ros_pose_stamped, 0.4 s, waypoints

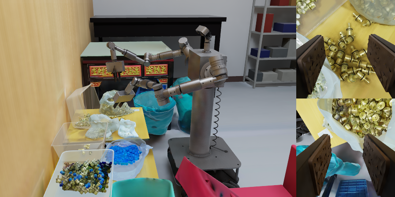R 587 -381 285, -12 6 -99, 90 -41 -13, 32. L 593 -120 153, 44 -41 -80, -80 -59 -13, 43. Camera 552 1775 902, -10 -93 -34, -99 10 0
right_pose: {position: {x: 0.5868, y: -0.3809, z: 0.2851}, orientation: {x: -0.839, y: -0.540, z: 0.036, w: 0.057}}
right_gripper: {position: 0.0316}
left_pose: {position: {x: 0.5929, y: -0.1197, z: 0.1529}, orientation: {x: 0.836, y: -0.447, z: 0.306, w: 0.084}}
left_gripper: {position: 0.0431}

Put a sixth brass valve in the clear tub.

right_pose: {position: {x: 0.5901, y: -0.3804, z: 0.2859}, orientation: {x: -0.840, y: -0.538, z: 0.041, w: 0.056}}
right_gripper: {position: 0.0302}
left_pose: {position: {x: 0.5394, y: -0.1793, z: 0.0288}, orientation: {x: 0.766, y: -0.548, z: 0.298, w: 0.153}}
left_gripper: {position: 0.0426}
